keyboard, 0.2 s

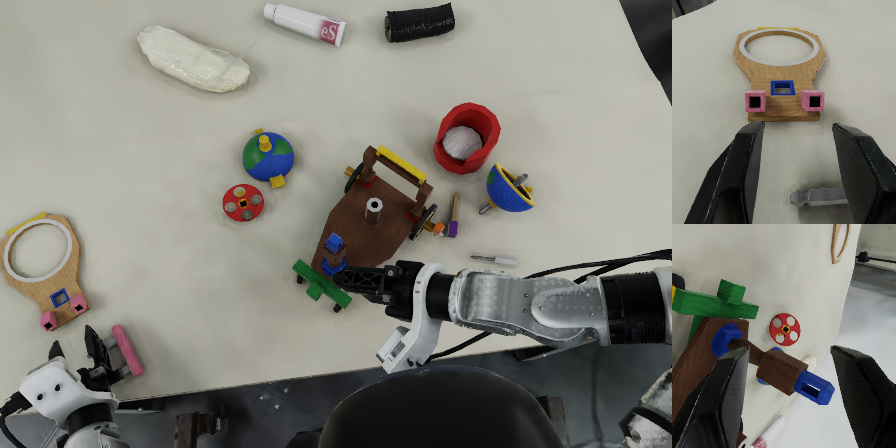R 20 556 150, -80 55 25, -56 -83 4, 46. L -342 647 98, -48 24 85, 87 -3 50, 39. Camera 686, 0 93 37, 100 0 0

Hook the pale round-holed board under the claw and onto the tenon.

R> s1 k1 e1 j1 L> a7 f3 z2
